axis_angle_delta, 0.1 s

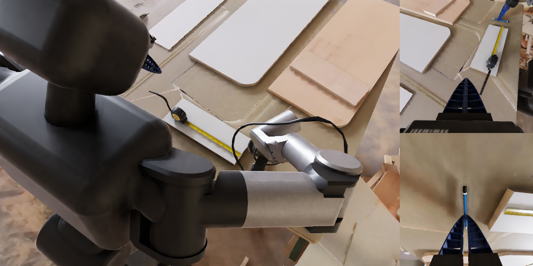R 395 -266 23, 19 1 -98, -8 100 0, 7. L 443 222 142, 26 -66 -71, -93 -37 0, 0. Camera -102 -323 959, 42 28 -86, 54 -84 -1

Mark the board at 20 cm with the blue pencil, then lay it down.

right position: -0.1 0.0 -0.7; gripper: 0.0
left position: 0.0 0.0 0.0; rotation: -0.62 -0.59 0.52 0.1
